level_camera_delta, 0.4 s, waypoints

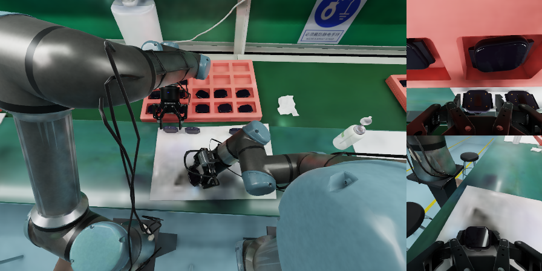R -45 726 198, -61 77 -19, -30 0 96, 61. L -147 718 398, -3 64 -77, 100 0 -3, 73. Camera 745, -2 89 45, 100 2 0

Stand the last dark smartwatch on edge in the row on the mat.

R500490500499500500489 L500489508500500500499
